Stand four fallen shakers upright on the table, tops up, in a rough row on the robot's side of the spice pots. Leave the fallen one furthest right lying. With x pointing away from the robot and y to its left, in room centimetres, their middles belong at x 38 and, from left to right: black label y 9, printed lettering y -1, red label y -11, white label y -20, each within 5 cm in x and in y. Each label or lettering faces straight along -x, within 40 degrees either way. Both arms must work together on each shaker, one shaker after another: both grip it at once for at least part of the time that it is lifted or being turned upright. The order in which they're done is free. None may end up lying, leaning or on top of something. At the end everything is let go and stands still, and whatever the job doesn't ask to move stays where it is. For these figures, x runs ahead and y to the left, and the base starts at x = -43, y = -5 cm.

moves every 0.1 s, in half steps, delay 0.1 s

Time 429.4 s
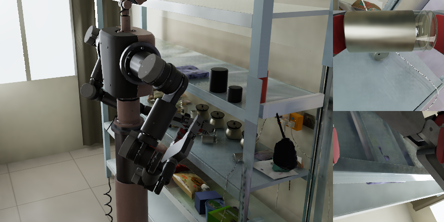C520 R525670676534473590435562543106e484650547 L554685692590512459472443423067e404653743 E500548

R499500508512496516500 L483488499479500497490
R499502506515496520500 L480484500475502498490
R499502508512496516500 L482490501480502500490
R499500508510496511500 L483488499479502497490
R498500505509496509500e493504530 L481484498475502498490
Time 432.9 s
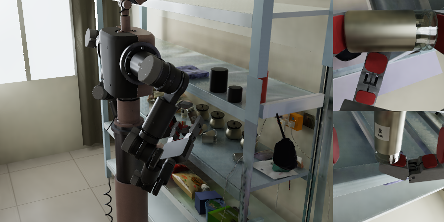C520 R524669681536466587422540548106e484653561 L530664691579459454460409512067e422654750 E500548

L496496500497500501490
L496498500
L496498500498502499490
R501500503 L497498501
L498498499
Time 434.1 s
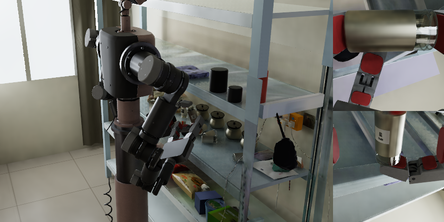C520 R525669682536466587422540548090e484653562 L530663692578458454460410514067e421654751 E500548

R504490519503500503500
R505490518503498503500
R507490518502498505500
R507490518503500503500
R505492518
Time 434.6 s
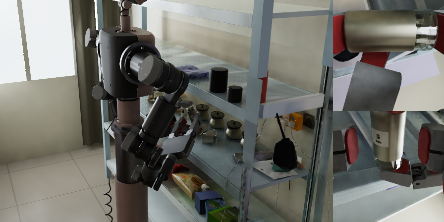C520 R526667687537465586420535548070e483653563 L530663692578458454460409514067e421654751 E500548

R505494518
R504494511
R502494510
R503494512
R504492511
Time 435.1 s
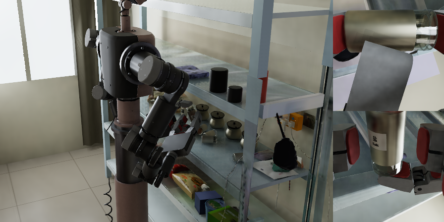C520 R527665691537465586419534548068e483653566 L530663692578458454460409514067e421654751 E500548

R504496506500500500460
R503498503500500500460
R502498505500500500474
R503496508502500501485
R503496508500500500492
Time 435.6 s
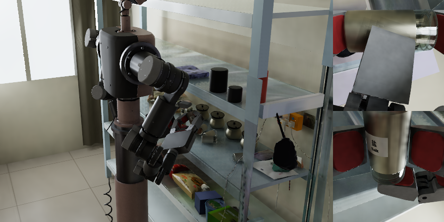C520 R528663693537465586420535548014e484653567 L529663690578459453461409515067e420654750 E500548

R503498508500500500494
R504498506
R504498506
R502498505
R502498505
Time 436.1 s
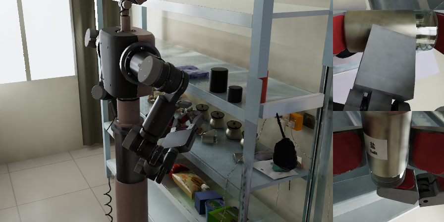C520 R529663695537464586420535548009e484654568 L529663690578459453461409514067e420654750 E500548

R502498505
R503498503
R503500503
R502498505
R502498505
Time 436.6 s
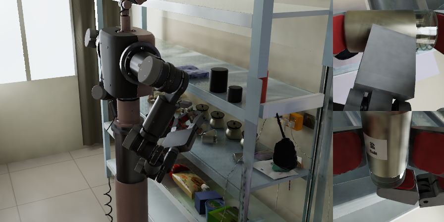C520 R529662696537465586419534548008e484654568 L529663691578458454460409514067e421654750 E500548

R503498503
hold
hold
R500498500
R500496500 L500498500
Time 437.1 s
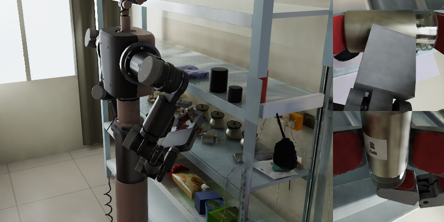C520 R529662697536465586419534548008e484654569 L530663692579458455460409514067e420654751 E500548

R500496500 L500496500
R500496500 L500496500
R500496500 L500496500
hold
L500498500
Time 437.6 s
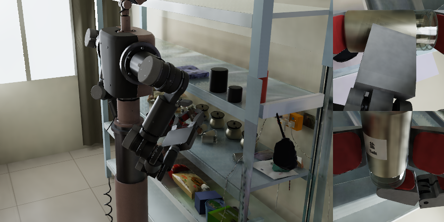C520 R530661697537464586420535549008e484653568 L530662692578458454459410514067e419654751 E500548

hold
hold
hold
hold
L500498500497500501540
L499500502497500501540
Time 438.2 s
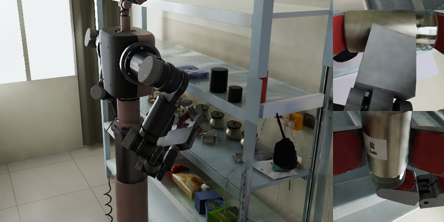C520 R530661697537464586420535549008e484653568 L530662692578458454460410514067e419654751 E500548

L500500500500500500540
L501500498500500500512
L490506507499500502511
L482510512
L479512513503500503500
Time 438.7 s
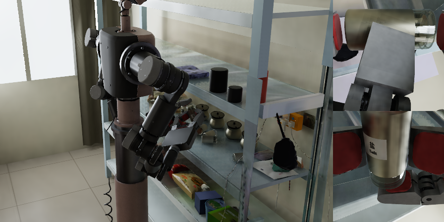C520 R530661697537464586419534548008e484653568 L529662693579458455460409514106e417654752 E500548

L479512513e466500513
L476512514501500503500
L485510509
L488508508501500503500
L485510509
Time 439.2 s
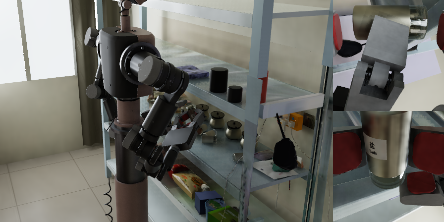C520 R530661697537464586419534548008e484653568 L523665695579461453462408513106e412654755 E500548

R511496496 L484512511501500503500
R520494489 L487510510
R524494486 L487510510501500503500
R524494486 L485510509
R523494488 L485510509
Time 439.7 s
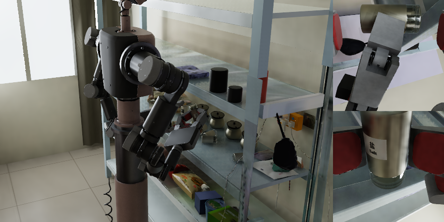C520 R534659695537464586419534549008e485654565 L520667698580463453464407512106e408654757 E500548

R519496491 L488510508501500503500
R521500492496502498499 L493506506e487498505
R525502493495502496499 L494502504
R526502492496502494499 L495502502
R525504493496502494499 L497502503
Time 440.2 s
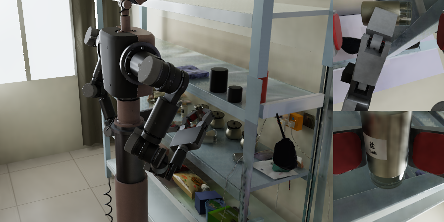C520 R540659692537466586421537549008e486653562 L517669700581464453465407512106e406653758 E500548

R523506497488506484499 L497504503
R522510499480512476499 L495502502
R523512497481512474499 L495502502
R522514499479510473499 L495504502
R521514503479510473499 L497504512503500497500
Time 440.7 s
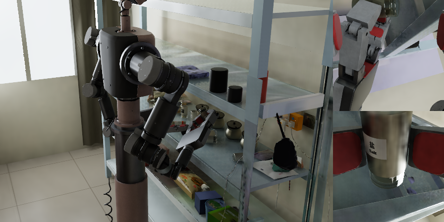C520 R546662692538472588434558547008e486653559 L516669700581464453466407512106e406653758 E500548

R519514502479510473499 L497506523508498497500
R519516502479508473499 L496508524513498495500
R519514502479508473499 L494506524517498492500
R517516505477508472499 L494510524518496493500
R517516505480506471499 L496506524518496493500
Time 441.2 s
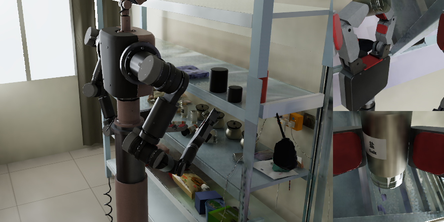C520 R551667693539481590456582537008e484652559 L514672706580466450462408501106e405652762 E500548

R517518505480506471499 L496506524520498494500
R517520505477506472499 L495508526520498494500
R517518505479506473499 L495508526519498491500
R515516505480504471499 L496506524519498491500
R515518507477504472499 L496506524519498491500
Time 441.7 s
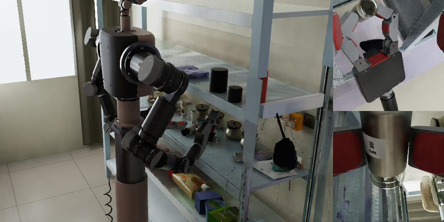C520 R556672694540489591483597519008e482652560 L513673713579470446455413482106e404651768 E500548

R516518507477504472499 L496506524519498491500
R515518507480502471499 L496508524519498491500
R515520507480502471499 L496506524517500490500
R516518507479502473499 L497506523517500490500
R515518507477502472499 L497506523519498491500
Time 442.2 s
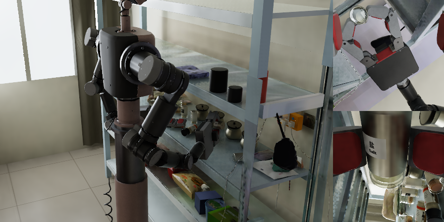C520 R560678696540497592511599498008e482652562 L512675719577473442447422467106e405649773 E500548

R515518507478500471499 L497506521519498491500
R516518507479498473499 L496506518518500488500
R516518507477498472499 L497506516518500488500
R515518507478498471499 L500504515517498490500
R515518507480498471499 L496504514517498490500
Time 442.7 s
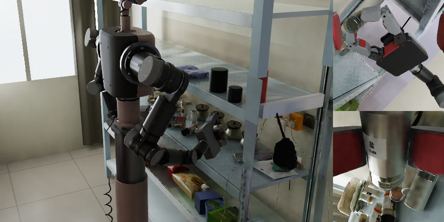C520 R564683698540507592537590477008e483653564 L511676725575476438440435453106e407647778 E500548

R515518507479498473499 L497504512518500488500
R515518507477496472499 L500504511520500489500
R515518507478496471499 L500502511520500489500
R515520507480496471499 L498502510518500488500
R514520508479494473499 L499502508516500488500
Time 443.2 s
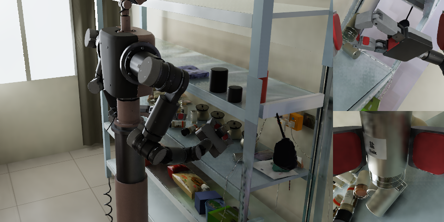C520 R568688700540514591561570462008e486653566 L510677728573480434434452442106e408646781 E500548

R514520508477494472499 L499502508516502488500
R515520507477494472499 L499502508518502488500
R515518507479492473499 L499502506518500488500
R514520508479492473499 L499502506516500488500
R512522508477492472499 L499502506516502488500
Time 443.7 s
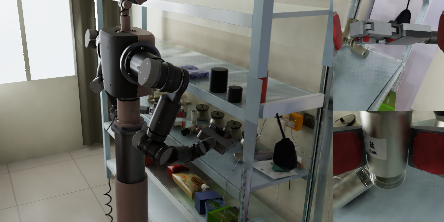C520 R572694702539523589579542455008e491654568 L510677730570483430429471436106e409644784 E500548

R510520507477490472499 L500502504518502488500
R510520507479490473499 L500500504519500487500
R510522507479490473499 L498500505517500486500
R510522507485492480499 L498502505516502488500
R510522507489494486499 L500502504516502488500
